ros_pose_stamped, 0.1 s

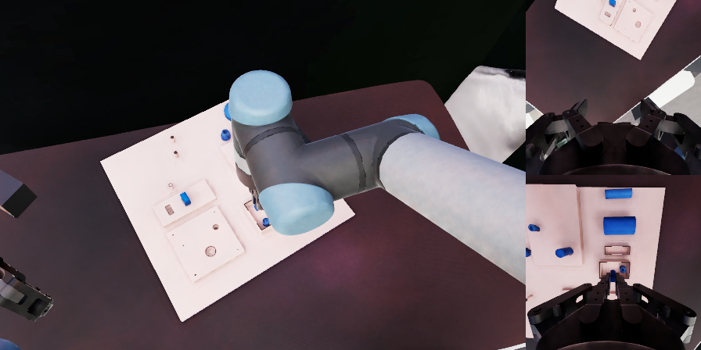R 465 -69 81, 0 0 -100, -94 -33 0, 8. L 328 248 289, -3 0 -100, -68 -74 2, 85. Camera 154 2 753, 47 -11 -88, -23 -97 0
right_pose: {position: {x: 0.4646, y: -0.0689, z: 0.0813}, orientation: {x: -0.815, y: 0.580, z: 0.000, w: 0.003}}
right_gripper: {position: 0.0082}
left_pose: {position: {x: 0.3277, y: 0.2480, z: 0.2890}, orientation: {x: 0.932, y: -0.363, z: -0.014, w: 0.003}}
left_gripper: {position: 0.0849}

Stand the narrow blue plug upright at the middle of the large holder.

right_pose: {position: {x: 0.4625, y: -0.0705, z: 0.0796}, orientation: {x: -0.813, y: 0.582, z: 0.000, w: 0.000}}
right_gripper: {position: 0.0001}
left_pose: {position: {x: 0.3276, y: 0.2481, z: 0.2889}, orientation: {x: 0.932, y: -0.363, z: -0.014, w: 0.003}}
